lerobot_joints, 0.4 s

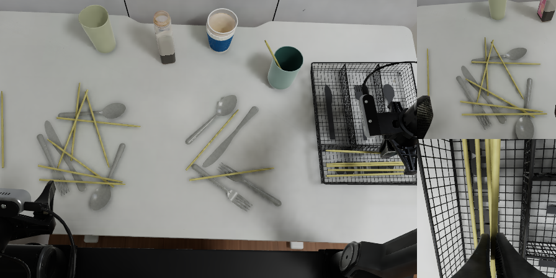R joints -22 102 -56 -3 56 -110, 249 -412 80, -15 1 -99, 99 -2 -15, 4. L joints -1 1 -26 0 62 -1, 114 298 266, 83 0 -56, -2 -100 -4, 100. Camera -1 -1 845, 33 -1 -94, 1 -100 2
{"right_j1.pos": -22.3, "right_j2.pos": 102.3, "right_j3.pos": -56.4, "right_j4.pos": -3.3, "right_j5.pos": 55.8, "right_j6.pos": -110.3, "right_grip.pos": 4, "left_j1.pos": -1.3, "left_j2.pos": 1.3, "left_j3.pos": -26.4, "left_j4.pos": 0.4, "left_j5.pos": 62.4, "left_j6.pos": -0.8, "left_grip.pos": 100}

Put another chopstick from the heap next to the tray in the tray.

{"right_j1.pos": -26.4, "right_j2.pos": 110.9, "right_j3.pos": -51.8, "right_j4.pos": -6.3, "right_j5.pos": 43.7, "right_j6.pos": -113.3, "right_grip.pos": 0, "left_j1.pos": -1.3, "left_j2.pos": 1.3, "left_j3.pos": -26.4, "left_j4.pos": 0.4, "left_j5.pos": 62.4, "left_j6.pos": -0.8, "left_grip.pos": 100}
